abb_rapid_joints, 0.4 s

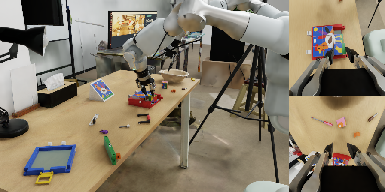R joints 62 50 -107 81 -136 24 50, 619 -259 141, 29 8 -95, -96 3 -29, 47. L joints -44 -72 106 -60 -74 7 56, 601 21 65, -2 -49 -87, -100 5 0, 38. Camera 121 1120 484, 40 -86 -33, -91 -42 0
T_ROB_R: MoveAbsJ [61.9,49.5,-106.9,81.5,-136.2,23.8,50.3], vmax, fine, tool0;
T_ROB_R: g_MoveTo 46.5;
T_ROB_L: MoveAbsJ [-44.5,-72.1,106.3,-60.1,-73.8,6.6,55.8], vmax, fine, tool0;
T_ROB_L: g_MoveTo 37.6;

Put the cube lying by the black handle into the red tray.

T_ROB_R: g_MoveTo 48.6;
T_ROB_L: MoveAbsJ [-44.1,-72.2,106.3,-59.8,-73.7,6.4,55.7], vmax, fine, tool0;
T_ROB_L: g_MoveTo 27.2;
